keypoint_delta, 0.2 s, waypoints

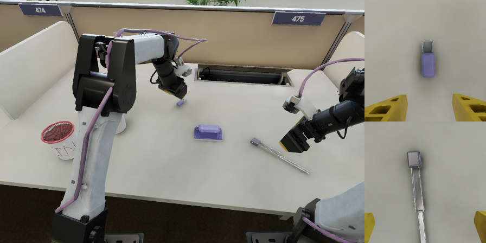R 326 410 363, -34 87 34, 74 3 67, 94. L -26 429 597, 23 93 29, 79 0 -61, 43. Camera 505, 0 70 72, 100 0 0

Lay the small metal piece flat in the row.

R500500501497499495504501501 L507505514497501500505501495
